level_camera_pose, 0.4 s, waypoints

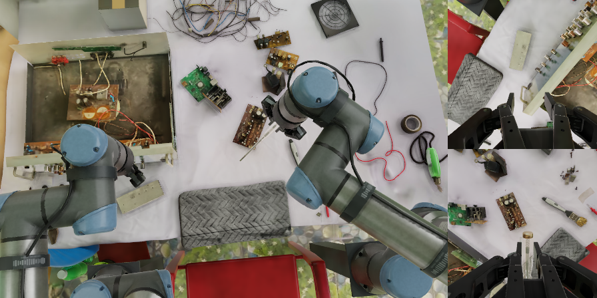R 138 960 258, -11 99 3, 70 10 -70, 20. L -234 951 145, 4 100 2, -65 1 76, 48. Camera 1222, 0 98 20, 100 0 0
R534740315489599503570510430020 L441738286504600502435501576048

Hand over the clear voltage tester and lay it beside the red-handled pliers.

R523719315496600502537504407000 L472715303506600501467501594048
